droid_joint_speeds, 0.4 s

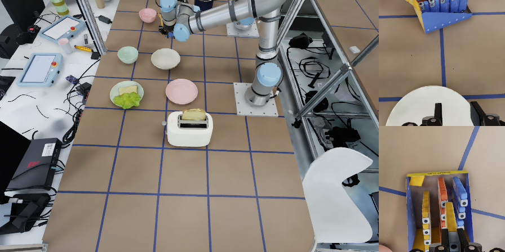R joints 79 -92 124 -136 -78 -208, 505 -278 166, 25 16 -95, -32 94 8, 12. L joints -100 -107 -100 -58 65 79, 544 30 174, -1 -43 -90, -100 0 1, 36. Camera 456 1138 999, -4 -49 -87, -100 -1 5

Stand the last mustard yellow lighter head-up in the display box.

[-0.02, -0.01, 0.00, 0.01, -0.03, -0.04, 1.00, -0.01, 0.01, 0.00, -0.01, 0.03, 0.00, 0.58]
